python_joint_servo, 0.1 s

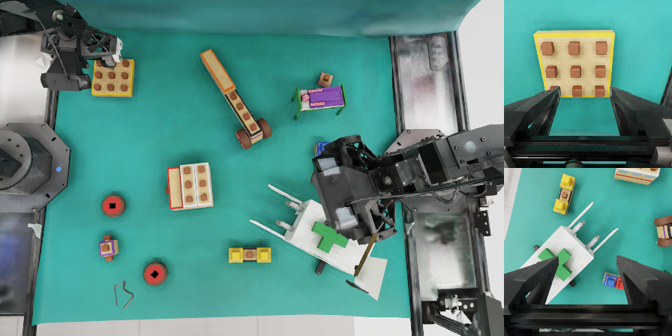R joints 17 -23 22 0 65 -1, -96 -158 277, -13 41 -90, 95 30 0, 65. L joints 55 -3 41 0 52 146, 235 308 73, 1 -1 -100, 1 100 -1, 53. Camera -145 -12 826, 18 -5 -98, 0 -100 5
right.servo_j([0.291, -0.395, 0.385, 0.008, 1.137, -0.009])
right.gripper.move(0.065)
left.servo_j([0.967, -0.058, 0.710, -0.002, 0.901, 2.552])
left.gripper.move(0.053)

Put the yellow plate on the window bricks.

left.servo_j([0.974, -0.044, 0.708, -0.003, 0.904, 2.547])
left.gripper.move(0.054)
